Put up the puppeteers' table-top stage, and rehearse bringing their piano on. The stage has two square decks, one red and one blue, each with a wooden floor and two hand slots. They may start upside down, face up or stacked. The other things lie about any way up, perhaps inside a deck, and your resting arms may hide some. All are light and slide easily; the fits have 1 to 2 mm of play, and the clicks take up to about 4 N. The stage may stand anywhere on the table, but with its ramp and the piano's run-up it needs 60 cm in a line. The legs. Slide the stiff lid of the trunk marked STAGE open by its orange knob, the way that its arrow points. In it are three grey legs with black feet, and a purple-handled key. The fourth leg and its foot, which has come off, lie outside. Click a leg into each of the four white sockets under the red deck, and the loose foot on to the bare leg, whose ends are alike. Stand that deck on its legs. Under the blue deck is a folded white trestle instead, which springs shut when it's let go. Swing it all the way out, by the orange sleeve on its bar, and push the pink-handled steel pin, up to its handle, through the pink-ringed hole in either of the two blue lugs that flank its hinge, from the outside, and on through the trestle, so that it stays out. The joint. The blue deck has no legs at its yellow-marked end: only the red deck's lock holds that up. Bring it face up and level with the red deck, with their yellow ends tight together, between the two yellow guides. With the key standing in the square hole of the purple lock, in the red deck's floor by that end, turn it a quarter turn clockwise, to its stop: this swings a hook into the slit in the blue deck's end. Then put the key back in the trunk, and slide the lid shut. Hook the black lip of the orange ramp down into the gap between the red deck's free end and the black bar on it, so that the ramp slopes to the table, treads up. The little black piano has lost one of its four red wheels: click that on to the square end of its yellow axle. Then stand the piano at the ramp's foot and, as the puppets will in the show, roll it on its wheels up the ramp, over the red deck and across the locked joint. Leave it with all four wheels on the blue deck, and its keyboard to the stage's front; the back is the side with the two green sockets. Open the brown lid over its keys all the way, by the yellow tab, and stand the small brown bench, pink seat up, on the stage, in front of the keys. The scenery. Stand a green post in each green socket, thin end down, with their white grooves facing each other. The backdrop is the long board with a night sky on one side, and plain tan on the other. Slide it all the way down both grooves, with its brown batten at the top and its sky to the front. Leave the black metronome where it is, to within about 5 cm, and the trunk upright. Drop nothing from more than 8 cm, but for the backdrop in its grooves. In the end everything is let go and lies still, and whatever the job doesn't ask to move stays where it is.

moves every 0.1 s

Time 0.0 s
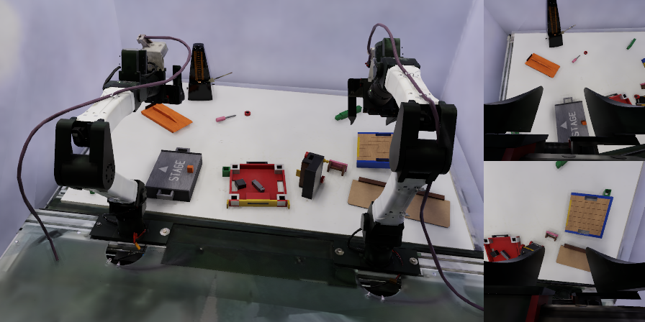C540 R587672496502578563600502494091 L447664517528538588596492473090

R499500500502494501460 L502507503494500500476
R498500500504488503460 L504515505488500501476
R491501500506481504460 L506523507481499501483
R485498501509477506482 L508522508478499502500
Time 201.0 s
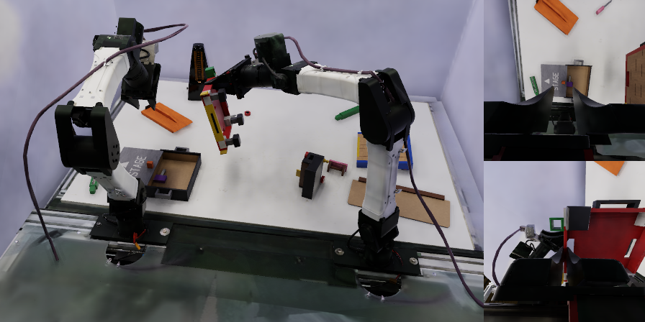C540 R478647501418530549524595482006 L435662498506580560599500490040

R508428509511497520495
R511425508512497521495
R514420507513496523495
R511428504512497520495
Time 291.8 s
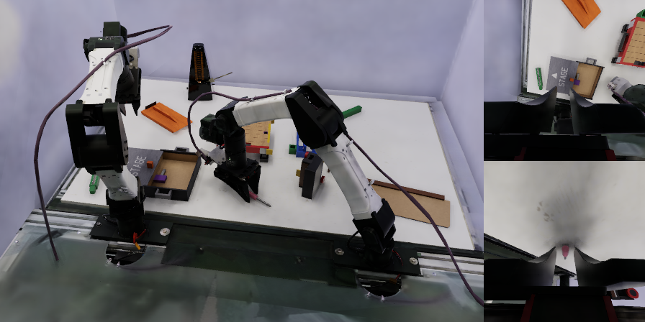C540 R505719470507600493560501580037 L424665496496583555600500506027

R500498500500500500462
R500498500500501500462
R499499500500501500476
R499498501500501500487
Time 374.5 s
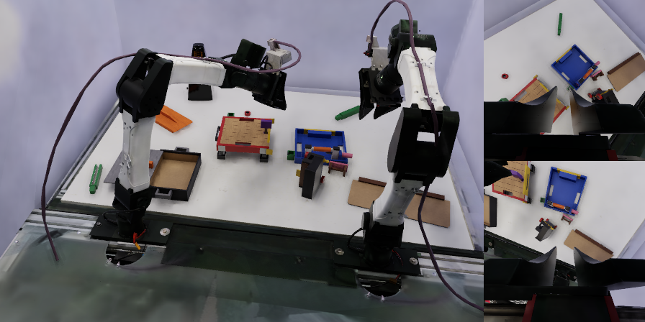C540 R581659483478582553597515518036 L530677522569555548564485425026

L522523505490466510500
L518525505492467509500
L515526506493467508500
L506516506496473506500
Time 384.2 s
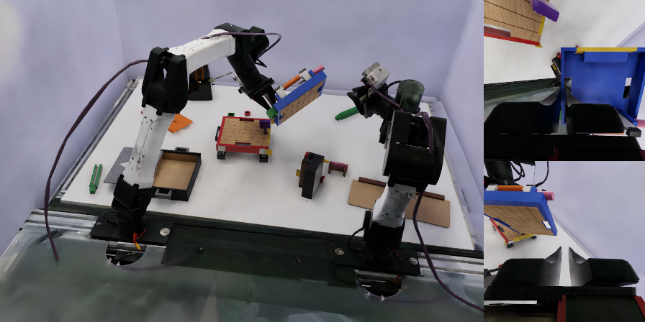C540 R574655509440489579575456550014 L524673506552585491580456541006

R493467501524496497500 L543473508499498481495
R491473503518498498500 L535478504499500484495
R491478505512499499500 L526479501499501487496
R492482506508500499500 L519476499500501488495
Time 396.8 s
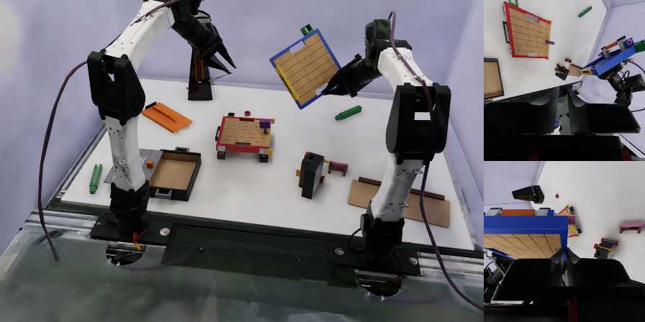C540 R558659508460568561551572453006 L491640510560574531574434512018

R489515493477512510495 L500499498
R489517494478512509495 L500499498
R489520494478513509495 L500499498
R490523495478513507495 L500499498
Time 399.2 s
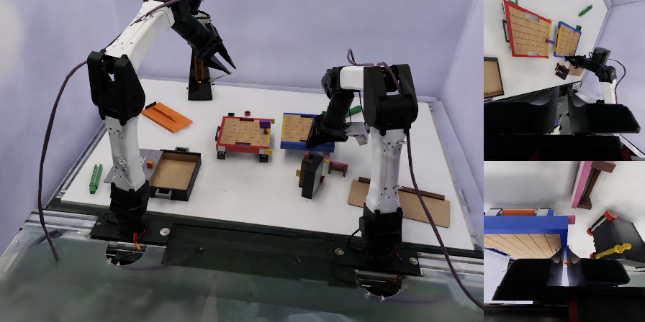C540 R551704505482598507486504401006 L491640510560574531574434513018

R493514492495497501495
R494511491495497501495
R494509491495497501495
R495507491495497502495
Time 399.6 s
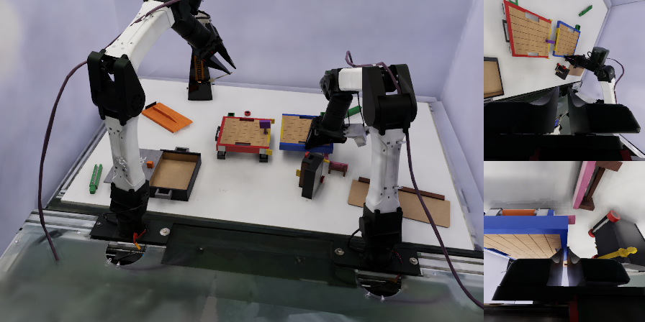C540 R550705505482598507486504401006 L491640510560574531574434513018

R496507490495498501495
R496508490494497501495
R496507490495497501495
R497505491495498501495
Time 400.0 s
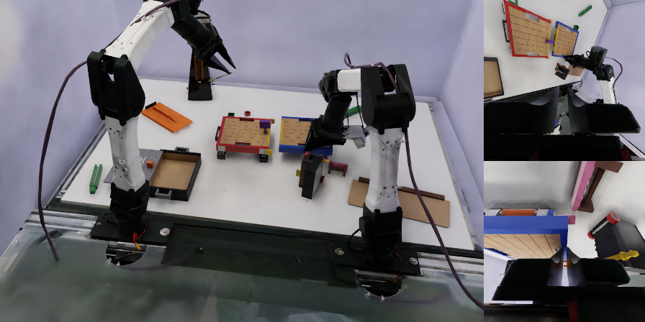C540 R550707504483598505487502401006 L491640510560574531574434513018

R498501492497498501495
R499499494
R499498496
R499498497
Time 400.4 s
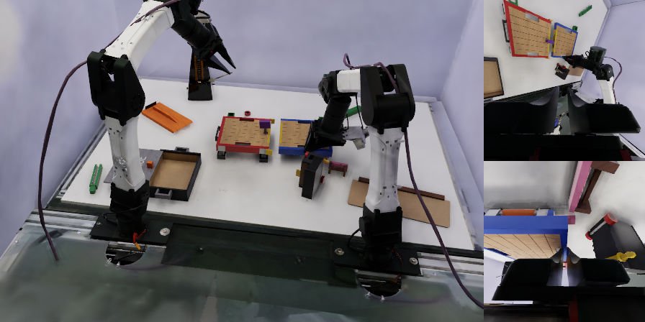C540 R549707503482598503488501401006 L491640510560574531574434513018

R499498498
hold
hold
L501502500503501505540
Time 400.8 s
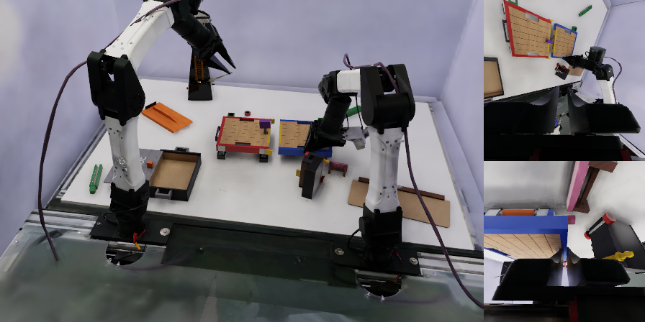C540 R549707503482598502488500401006 L491640510560574531574434513018

L502503501506501510540
L507514503510501516528
L512526506512502521500
L516541510511501523500
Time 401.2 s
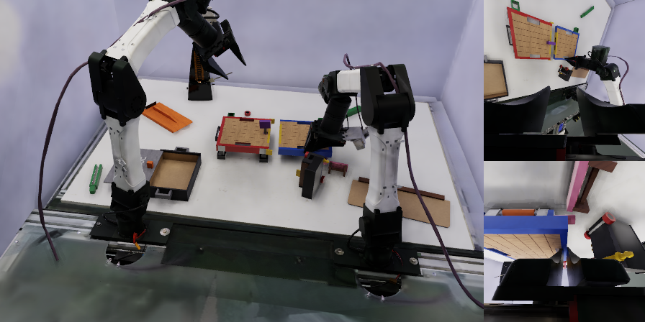C540 R549707503482598502489500401006 L495640507554577535580441506057

L517550516511500522500
L517554521510498520500
L519555524510498519500
L522553525511498517500
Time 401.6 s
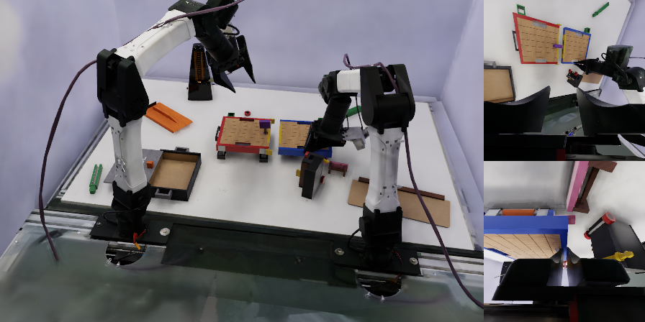C540 R549707503482598502489500401006 L500650507543581539588453501057

L523553524510499516500
L523554523510499516500
L523554523510498516500
L523553522510498516500
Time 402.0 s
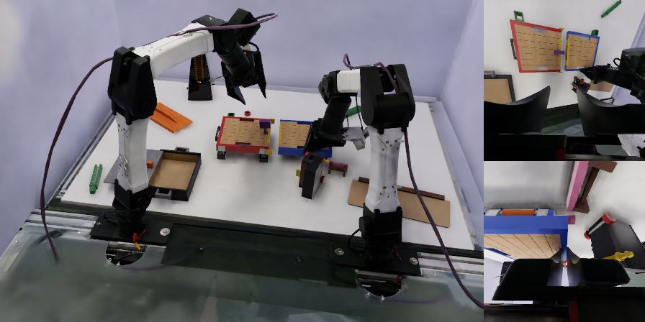C540 R549707503482598502489500401006 L509664510533583545593465496057

L522554521511499518500
L521554521512499519500
L516551520512499519500
L510548522512499520500
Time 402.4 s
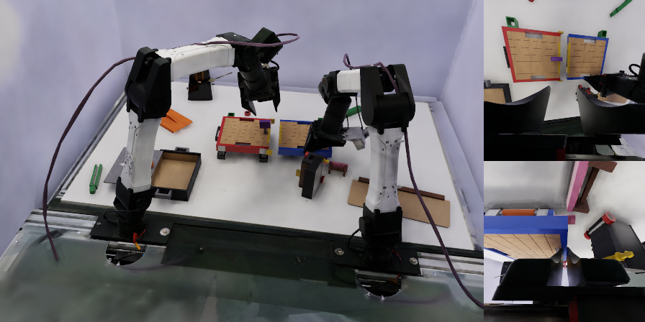C540 R549707503482598502489500401006 L516674512525583551597475493057

L504542523513499521500
L501537524512499520500
L499527519510499516500
L498521518508499512500
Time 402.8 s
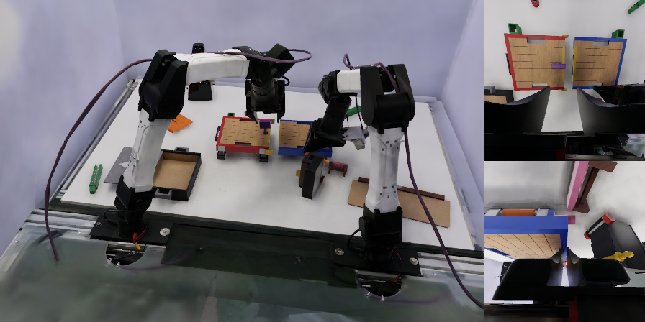C540 R549707503482598502489500401006 L518685516512582557599491492057

L498515518508499509500
L499514519507500507500
L499517518506500507500
L498519517505500508500
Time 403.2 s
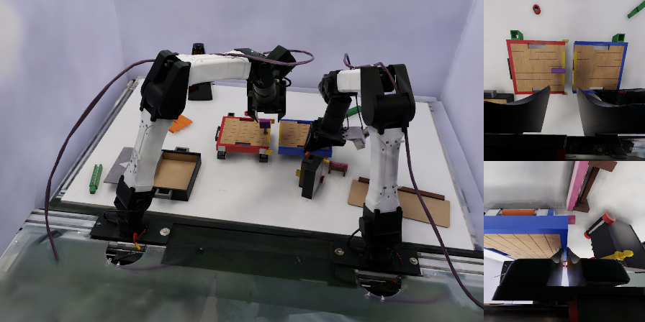C540 R549707503482598502489500401006 L519685518511580560599493491057

L498520516504499508500
L497521516504499508500
L496519515504499507500
L496514514504499507500
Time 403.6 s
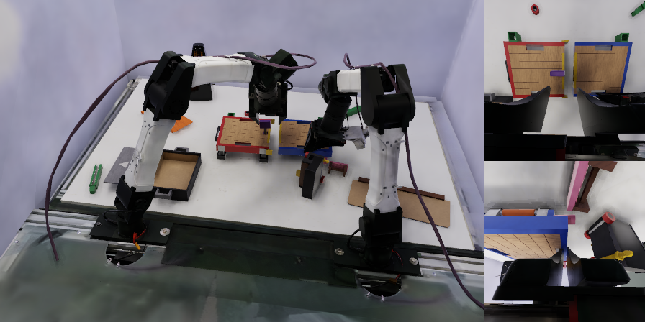C540 R549707503482598502489500401006 L519688520510579560599494491057

L495511512504499506500
L494512512503499506500
L494512511503499506500
L494512511503498506500
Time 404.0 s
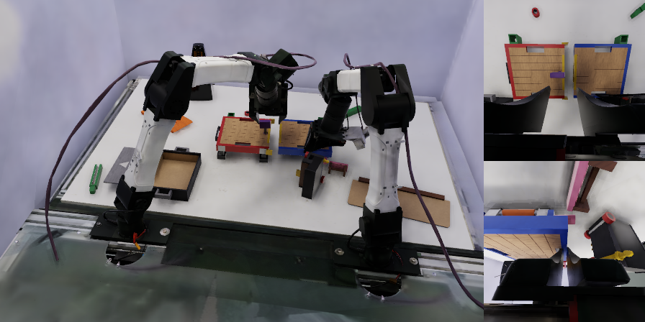C540 R549707503482598502489500401006 L519688520510579561599495490057

L494512509502498506500
L496509506501499504500
L498503503
L500497502
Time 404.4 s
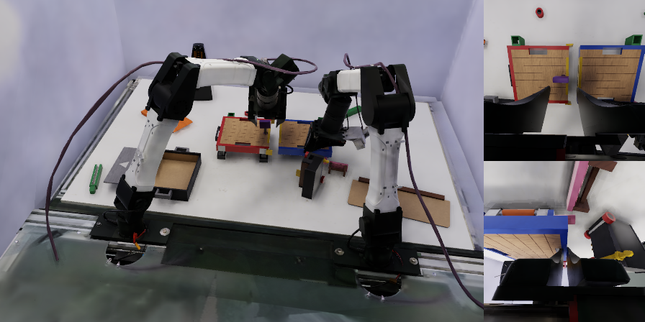C540 R549707503482598502489500401006 L518692523505578562600501491057

L500496500
L501496499
L501497499
L501497499
L501497499
L501497499
L501497499
L501497499
L501497499
L498500502500500496500
L495504505499500494500
L495508507499500494500
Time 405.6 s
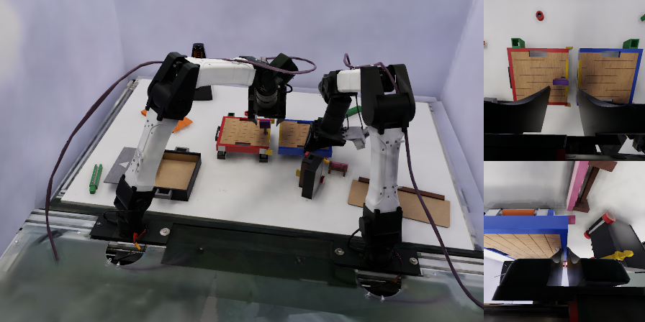C540 R549707503482598502489500401006 L517692524506578563600498492057

L496510506498501496500
L501508504499502497500
L503509501499503498500
L502511499498503499500
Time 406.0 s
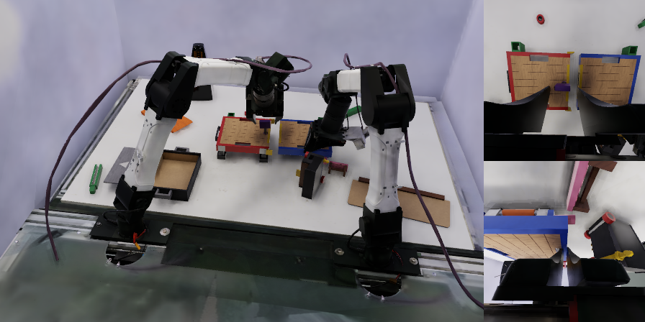C540 R549707503482598502489500401006 L517693527509577563600495493057

L500514500498502500500
L499517501497502501500
L498519501497502502500
L498519499497502502500
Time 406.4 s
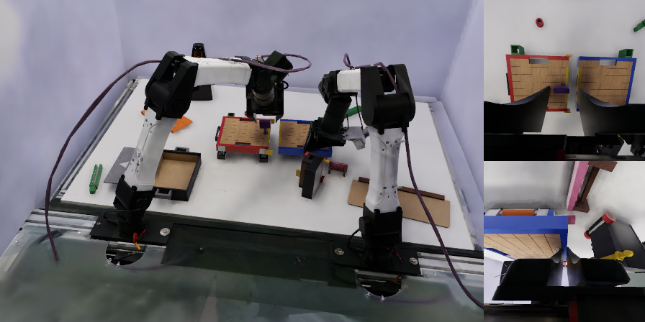C540 R549707503482598502489500401006 L518692529510576564600493493057

L498519497497502502500
L499520496496502502500
L498521495496502503500
L498521495496502503500
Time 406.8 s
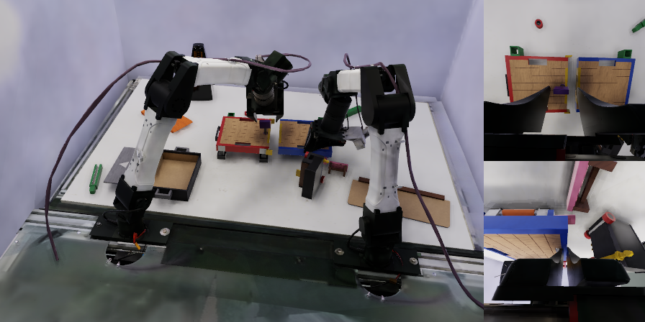C540 R549707503482598502489500401006 L518693529510576564599493492057

L497519496496501503500
L498515497497501502500
L499509498
L499502499
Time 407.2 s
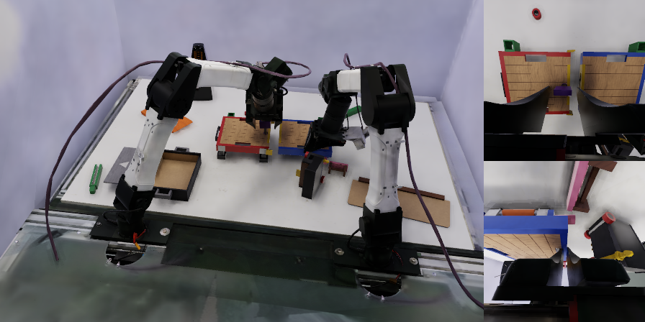C540 R549707503482598502489500401006 L517698527509579561599495491057

L500498501
L501496501
L500497501
L500497501
L500497501
L500497500
L500497500
L500497500
L500497500
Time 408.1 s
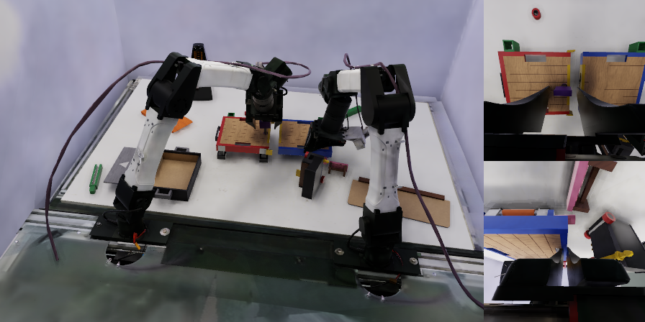C540 R549707503482598502489500401006 L517698528509578561599495491057

L500497500500500500461
L500498500500500500461
L500497500500500500472
L500498500500500500485
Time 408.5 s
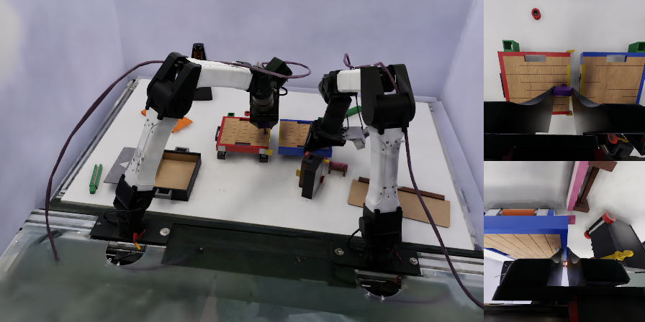C540 R549707503482598502489500401006 L517698528510578561599495491034

L500498500500500500485
L500498500500500500485
L500498500
L500498500
L500498500
L500498500
L500498500
L500498500
hold
R497501500
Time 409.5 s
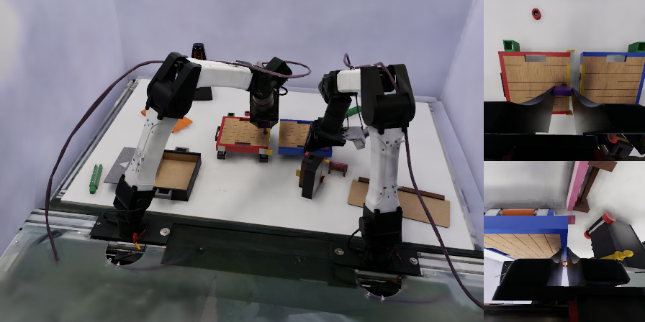C540 R549707503482598502488500401006 L517697528509579561599495491034

R494501500
R494501500
R491502500
R490502500
R491502501
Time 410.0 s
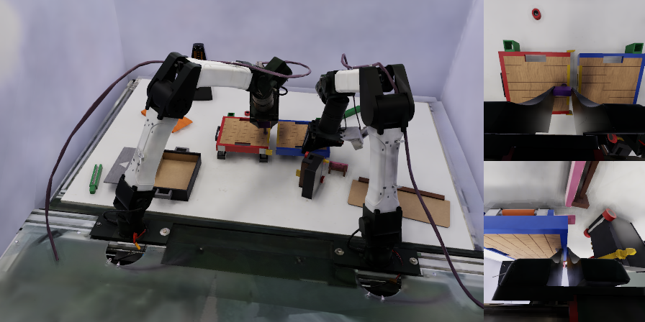C540 R547707502482598502489500401006 L517697528509579561599495491034

R494502501
R497502502
R498502503
R498502503
R498502503
